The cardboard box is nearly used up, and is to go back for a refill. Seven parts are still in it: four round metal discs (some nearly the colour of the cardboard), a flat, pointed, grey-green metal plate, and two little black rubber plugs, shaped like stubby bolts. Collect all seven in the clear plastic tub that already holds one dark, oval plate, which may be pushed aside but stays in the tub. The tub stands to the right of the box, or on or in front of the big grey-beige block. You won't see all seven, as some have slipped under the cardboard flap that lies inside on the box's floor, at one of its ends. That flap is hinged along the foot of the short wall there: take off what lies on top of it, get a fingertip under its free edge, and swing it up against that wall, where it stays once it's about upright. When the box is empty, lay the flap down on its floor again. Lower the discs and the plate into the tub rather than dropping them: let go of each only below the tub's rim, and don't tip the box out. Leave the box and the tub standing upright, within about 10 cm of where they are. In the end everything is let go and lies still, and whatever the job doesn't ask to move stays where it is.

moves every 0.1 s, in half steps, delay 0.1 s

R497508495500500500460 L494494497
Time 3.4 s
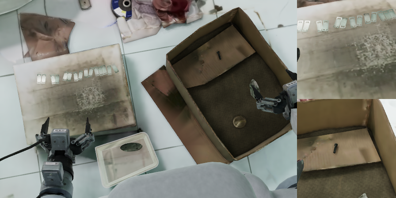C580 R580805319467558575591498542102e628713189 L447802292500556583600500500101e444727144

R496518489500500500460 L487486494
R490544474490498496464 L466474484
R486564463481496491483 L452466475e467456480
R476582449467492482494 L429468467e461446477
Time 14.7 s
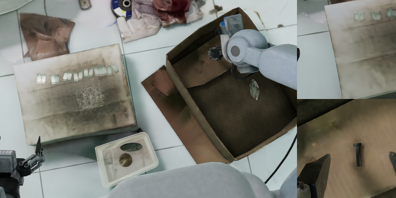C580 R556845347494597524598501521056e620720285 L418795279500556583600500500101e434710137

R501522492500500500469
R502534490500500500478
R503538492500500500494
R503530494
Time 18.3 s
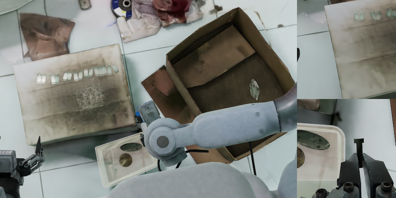C580 R502832279493599513590500544006e594740286 L418795279500556583600500500101e434710137

R438576412496494499495
R452580427
R473574457
R483566471
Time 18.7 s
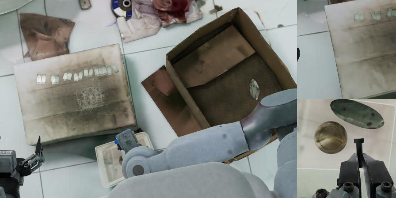C580 R489849262493599511588501547006e579751280 L418795279500556583600500500101e434710137

R496548489
R499532494
R498514498
R496504497
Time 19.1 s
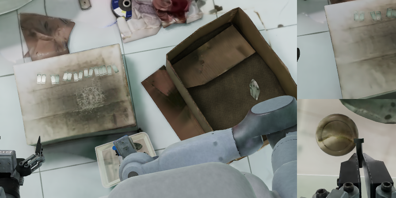C580 R489856262494599511589500546006e576753277 L418795279500556583600500500101e434710137

R494498497
R494498497
R496498497
R496498497
hold
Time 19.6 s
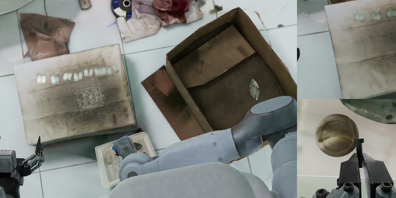C580 R489856261494599511589500546006e576753277 L418795279500556583600500500101e434710137

hold
R498498498500498500540
R498498498500498500540
R500486500500498500540
R502476502500500500525
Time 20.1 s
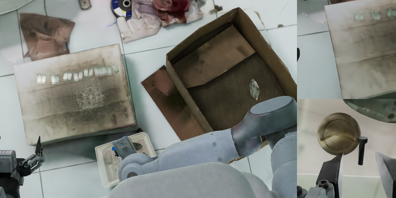C580 R488855261494599511588501547044e577753278 L418795279500556583600500500101e434710137

R514448511500502500512
R529424521502502498505
R548404537504504501500
R562394543503504505500
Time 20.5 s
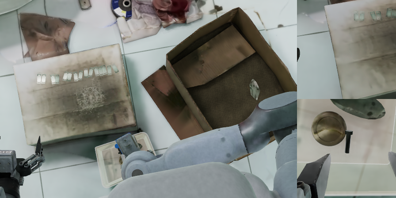C580 R493844263495599511589500546056e582750280 L418795279500556583600500500101e434710137

R582398555506506503500
R585404558506508503500
R595424561506508503500
R604438569508508503500
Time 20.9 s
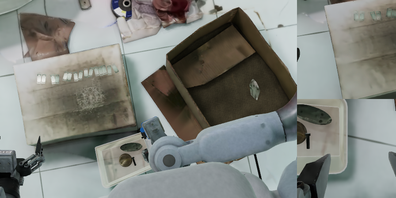C580 R509826273494599514591500542056e601738284 L418795279500556583600500500101e434710137

R615460573508510503500
R617472575508510503500
R623486576508512501500
R621492576508512501500
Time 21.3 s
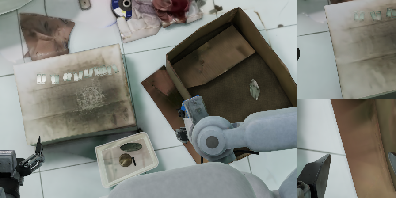C580 R534819288492598520594501534056e626718278 L418795279500556583600500500101e434710137

R625506575508510499500
R625514577508510499500e564426434
R625534575506512499500e547444441
R624550570506512499500
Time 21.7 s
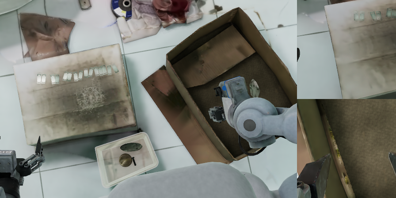C580 R557821303491596525596502528056e638704268 L418795279500556583600500500101e434710137

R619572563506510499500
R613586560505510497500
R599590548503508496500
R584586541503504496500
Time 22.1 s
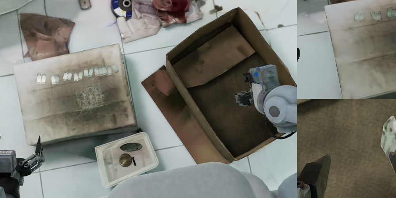C580 R574834313491595529597502524056e641700265 L418795279500556583600500500101e434710137

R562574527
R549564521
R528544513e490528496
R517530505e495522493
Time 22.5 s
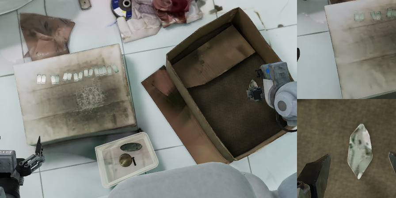C580 R585849319493595529597500523056e639706266 L418795279500556583600500500101e434710137

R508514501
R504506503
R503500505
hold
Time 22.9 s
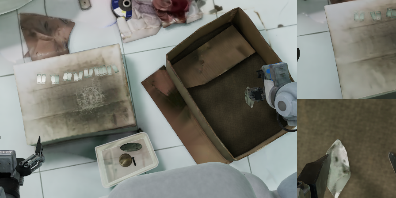C580 R585850319493595529597500523056e638707265 L418795279500556583600500500101e434710137

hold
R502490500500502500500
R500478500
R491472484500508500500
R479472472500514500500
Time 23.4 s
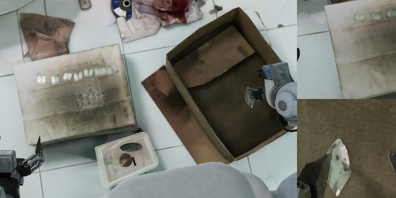C580 R585848318494595529598500521056e639707265 L418795279500556583600500500101e434710137

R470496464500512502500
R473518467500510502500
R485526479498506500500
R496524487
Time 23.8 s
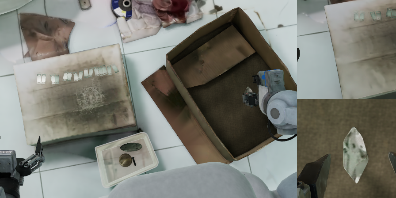C580 R580849313495595530599501513056e638708264 L418795279500556583600500500101e434710137

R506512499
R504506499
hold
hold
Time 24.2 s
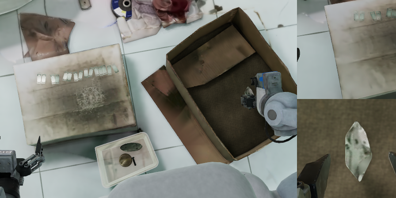C580 R580850313496595530599500512056e637710265 L418795279500556583600500500101e434710137

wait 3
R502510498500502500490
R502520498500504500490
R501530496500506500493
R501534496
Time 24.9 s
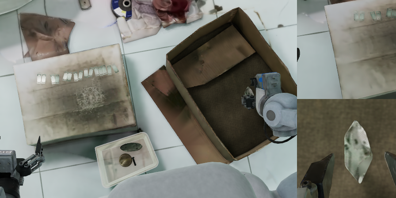C580 R580853313497595530600500510047e636712265 L418795279500556583600500500101e434710137

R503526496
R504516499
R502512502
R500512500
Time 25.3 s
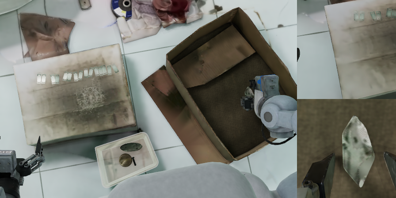C580 R580857312497595530600500509047e635715265 L418795279500556583600500500101e434710137

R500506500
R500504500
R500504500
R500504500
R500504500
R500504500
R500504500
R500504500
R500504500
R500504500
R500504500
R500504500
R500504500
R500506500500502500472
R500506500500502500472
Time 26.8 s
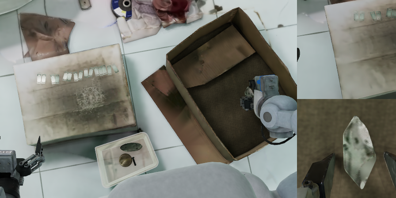C580 R580857312496595530600501509040e635715266 L418795279500556583600500500101e434710137

R504502499500502500479
R509500497500502498490
R509498495500502498490
R507498497498500498490
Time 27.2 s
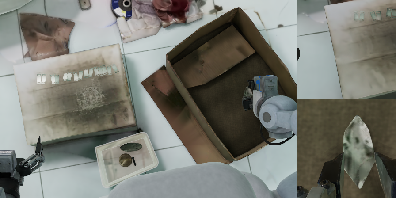C580 R580857312497595530600501509030e635715266 L418795279500556583600500500101e434710137

R505498497
R504498499
R504498499
hold
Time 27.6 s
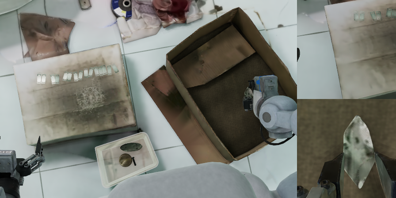C580 R580857312497595530600500509030e635715266 L418795279500556583600500500101e434710137

hold
hold
hold
R498486500
R496472499
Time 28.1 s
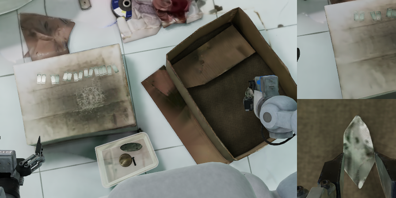C580 R581857311498596529600500509030e636714265 L418795279500556583600500500101e434710137

R479446494
R463428490
R439406479499494504490
R428394473497490504490
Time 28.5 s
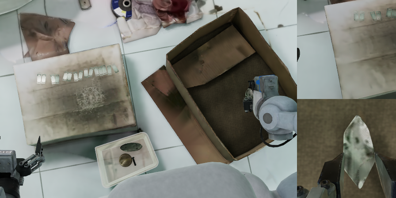C580 R577846309499596529600499509030e638710264 L418795279500556583600500500101e434710137

R418388469498490502490
R412388468498488502490e508490491
R401396462495486503490e498508498
R400406458495488503490
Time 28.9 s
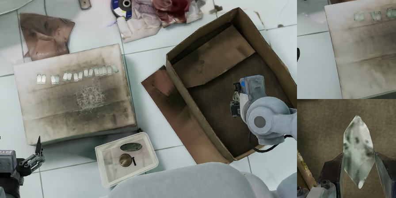C580 R564825302498597526599498516030e639706264 L418795279500556583600500500101e434710137

R388434454495486503490
R382458453497484504490
R377492448496484501490
R376514440494484501490
